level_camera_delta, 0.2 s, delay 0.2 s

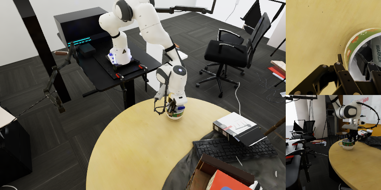R 181 843 711, -2 100 2, 49 -1 87, 34. Camera 916, 0 69 72, 100 0 0

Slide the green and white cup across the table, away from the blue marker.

R504501495498500498486
